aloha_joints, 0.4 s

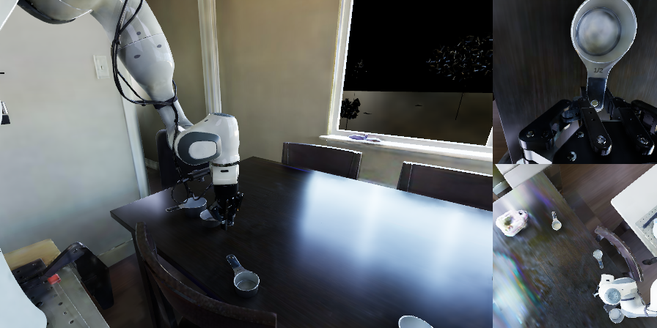R joints 32 41 -22 -125 40 159 67, 522 52 47, 0 0 -100, 100 0 0, 26. Camera 69 -423 478, 71 62 -33, 65 -76 -1
[0.565, 0.708, -0.376, -2.177, 0.705, 2.769, 1.166, 0.30]

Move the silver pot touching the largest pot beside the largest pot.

[0.525, 0.763, -0.329, -2.146, 0.724, 2.803, 1.149, 0.00]
